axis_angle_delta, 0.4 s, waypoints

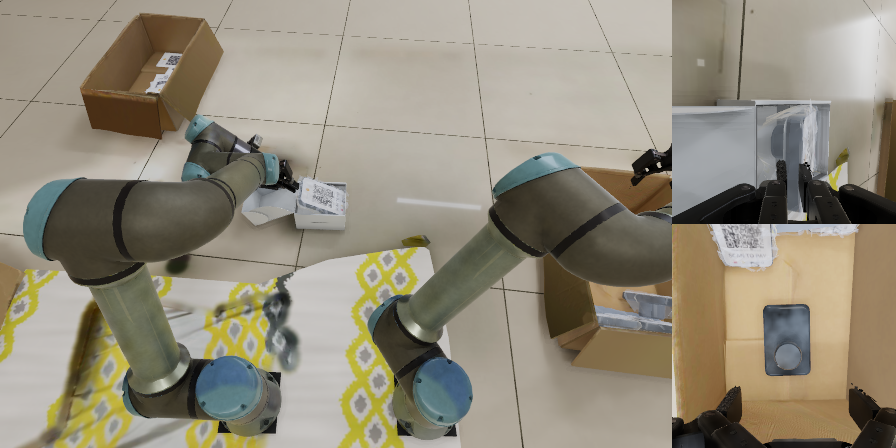R 467 -770 272, 0 0 -100, 11 99 0, 88. L 562 135 133, -3 -72 -69, -2 -69 72, 13. Camera -126 -11 1005, 54 2 -84, 2 -100 -1

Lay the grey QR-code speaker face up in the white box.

right position: 0.0 0.0 0.0; gripper: 8.7
left position: 0.0 -0.8 1.1; rotation: 1.00 -0.03 -0.01 16.9; gripper: 1.3
